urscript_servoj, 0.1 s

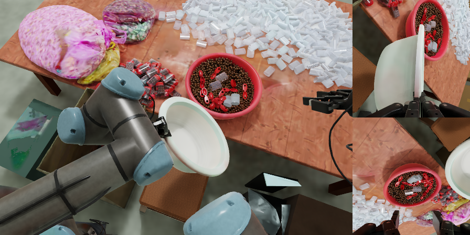R joints 33 -108 103 -79 -48 -85, 447 -416 397, 51 44 -74, -49 86 17, 56. L joints 34 -99 99 49 95 -84, 329 11 324, 29 -60 -75, 34 -67 66, 3. Camera 51 -22 1014, 44 1 -90, 6 -100 2
servoj([0.5775, -1.8834, 1.8020, -1.3738, -0.8324, -1.4906]) # right
rq_move(92) # right
servoj([0.5971, -1.7265, 1.7235, 0.8502, 1.6663, -1.4743]) # left
rq_move(245) # left

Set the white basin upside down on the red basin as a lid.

servoj([0.5736, -1.8810, 1.8000, -1.3693, -0.8298, -1.4984]) # right
servoj([0.5848, -1.6811, 1.6384, 0.9711, 1.6457, -1.4847]) # left
rq_move(255) # left
